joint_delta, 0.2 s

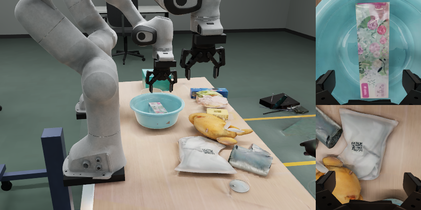R joints 0 -41 -1 -152 1 112 46, 335 -248 336, 2 2 -100, -100 2 -2, 85. L joints -16 -29 -13 -174 -19 144 29, 260 110 150, -3 -7 -100, -100 -5 4, 84. Camera 36 -1167 658, 15 90 -41, 99 -16 1

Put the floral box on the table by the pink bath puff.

L482483474484485516460501
